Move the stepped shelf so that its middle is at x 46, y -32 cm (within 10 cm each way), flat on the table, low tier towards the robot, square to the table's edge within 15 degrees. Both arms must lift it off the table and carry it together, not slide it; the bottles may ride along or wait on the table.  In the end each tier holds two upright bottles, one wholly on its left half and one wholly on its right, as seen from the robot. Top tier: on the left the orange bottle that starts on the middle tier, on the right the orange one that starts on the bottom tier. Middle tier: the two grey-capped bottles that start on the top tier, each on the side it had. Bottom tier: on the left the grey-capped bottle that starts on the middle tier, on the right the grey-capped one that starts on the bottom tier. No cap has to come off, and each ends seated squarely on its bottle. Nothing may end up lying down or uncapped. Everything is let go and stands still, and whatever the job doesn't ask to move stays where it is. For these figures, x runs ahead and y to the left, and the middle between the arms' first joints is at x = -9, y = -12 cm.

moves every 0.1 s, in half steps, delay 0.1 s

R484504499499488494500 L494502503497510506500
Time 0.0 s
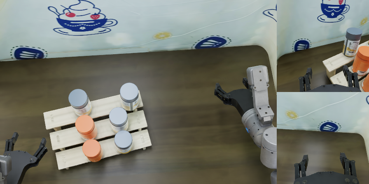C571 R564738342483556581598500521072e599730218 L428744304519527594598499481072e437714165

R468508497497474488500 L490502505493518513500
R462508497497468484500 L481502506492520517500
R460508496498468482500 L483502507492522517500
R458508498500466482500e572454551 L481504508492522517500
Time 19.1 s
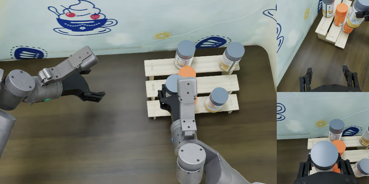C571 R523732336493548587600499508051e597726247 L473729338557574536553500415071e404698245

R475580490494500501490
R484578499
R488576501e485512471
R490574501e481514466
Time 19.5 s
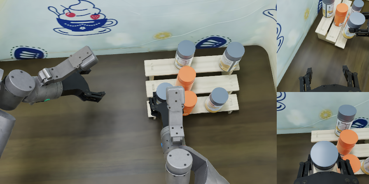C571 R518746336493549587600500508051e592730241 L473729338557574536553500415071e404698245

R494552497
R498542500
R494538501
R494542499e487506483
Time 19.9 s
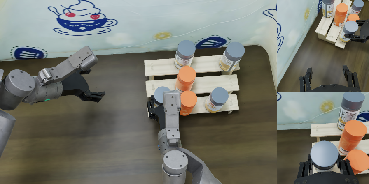C571 R517756336493549587600500508051e590731237 L473729338557574536553500415071e404698245

R494532499e486508481
R496530498
R498524498
R498520498
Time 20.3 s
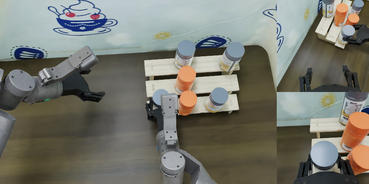C571 R517762337493550586600500508051e589732235 L473729338557574536553500415071e404698245

R496518498
R496516498
R496516498
R496512498
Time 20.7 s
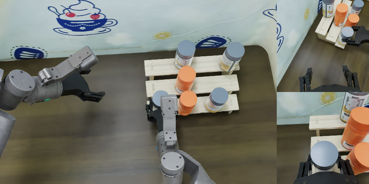C571 R517765337493550586600500508051e588732235 L473729338557574536553500415071e404698245

R496506498500500500506
R496506496
R496506496500498500514
R498506496498498500510
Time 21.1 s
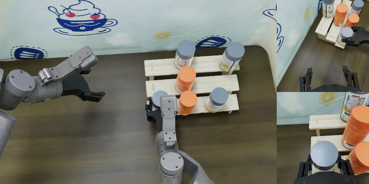C571 R516765337493549587600500508053e588732235 L473729338557574536553500415071e404698245

R498504496498500500506e495502490
Re495502491
hold
hold
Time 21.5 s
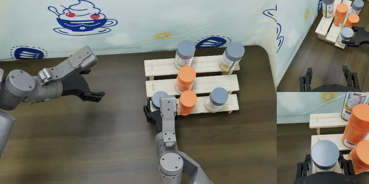C571 R516766336493550586600500508061e588733234 L473729338557574536553500415071e404698245

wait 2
R502484482
R503470464
R509456449500496500500
R511450443500494500500
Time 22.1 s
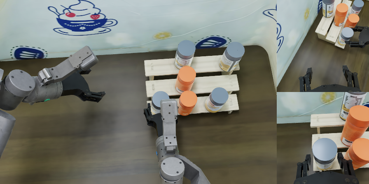C571 R516763333493550586600500508061e589733232 L473729338557574536553500415071e404698245

R531448469500492500500e541492466
R547450494500488500500e550484476
R560460521500490500500
R559468535500492500500
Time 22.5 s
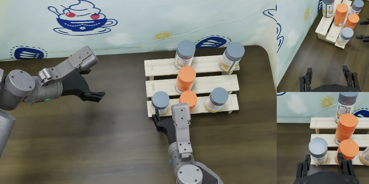C571 R521753327487550586599500515061e597731226 L473729338557574536553500415071e404698245

R538480527
R530484527504496498505
R528490529502494500505
R535486533502496498500
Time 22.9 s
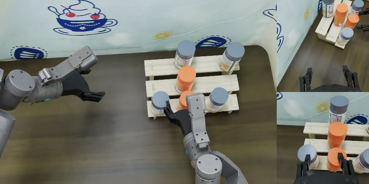C571 R530749333482550585598500521064e606727228 L473729338557574536553500415071e404698245

R522490520
R519492518500498500500
R515494517
R518494520500498498500
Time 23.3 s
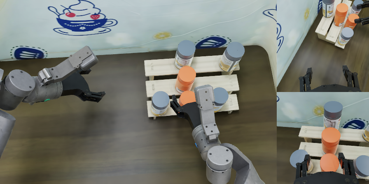C571 R534747337480550584597500523065e610725230 L473729338557574536553500415071e404698245

R513496513
R513496513
R511496513502498500500
R513496513
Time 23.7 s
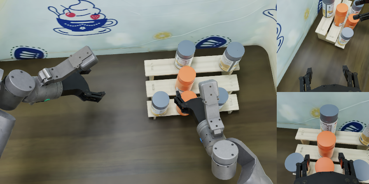C571 R537746339479550584597500525065e611723231 L473729338557574536553500415071e404698245

R513496511
R507496507
R504498504
hold
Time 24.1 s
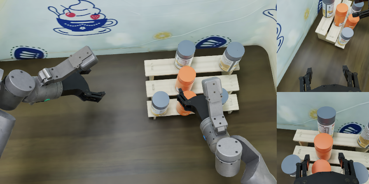C571 R538746341478550584597500525065e613722232 L473729338557574536553500415071e404698245

hold
R496516518
R491530535
R488538545498498500500
R488534545
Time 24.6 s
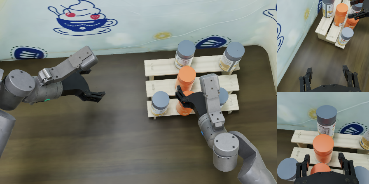C571 R537750345478550584597500526065e611723234 L473729338557574536553500415072e404698245

R495522532
R492516525
R492516525
R494512520
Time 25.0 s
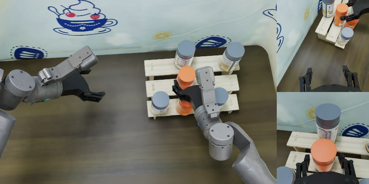C571 R536755352478551583597500526065e608724239 L473729338557574536553500415072e404698245

R497504510502500500477
R498500504502500500477
R498500502500500500485
R498498502500500500491
